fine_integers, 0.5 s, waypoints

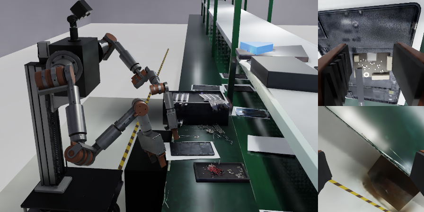R 461 -455 118, 30 -1 -95, 61 -76 20, 72. L 522 -76 69, 22 -19 -96, -4 98 -20, 36. Camera 603 -1778 872, -10 93 -34, 99 10 0
46140,-45533,11795,28142,10246,4327,7200,52226,-7573,6900,-948,29103,-2935,3551

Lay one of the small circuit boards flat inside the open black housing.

46246,-45232,11895,28137,10247,4371,7200,52011,-8557,5448,1771,29000,-2562,3075
